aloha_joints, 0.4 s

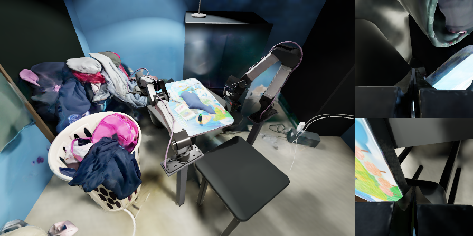R joints 21 84 24 -17 -20 43, 150 -165 -12, 7 39 -92, -31 -87 -39, 0. L joints -5 164 145 -43 17 -61, 607 174 -25, 43 -33 -84, 66 -53 54, 0. Camera -373 582 722, 62 -40 -68, -53 -84 1
[-0.093, 2.861, 2.529, -0.745, 0.299, -1.065, 0.00, 0.372, 1.465, 0.421, -0.304, -0.344, 0.749, 0.00]

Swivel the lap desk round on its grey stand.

[-0.169, 2.875, 2.523, -0.700, 0.381, -1.145, 0.00, 0.466, 1.440, 0.416, -0.213, -0.442, 0.809, 0.00]
